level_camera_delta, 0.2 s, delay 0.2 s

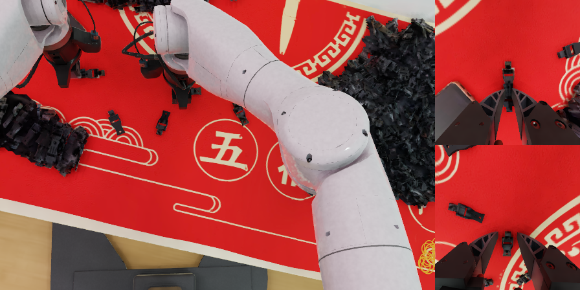R 25 833 359, 0 100 0, -10 0 100, 37. L -207 829 389, 8 100 1, 10 1 -99, 20. Camera 846, 12 96 27, 99 -13 0

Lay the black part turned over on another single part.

R500500500500500500493 L500500500500500500528
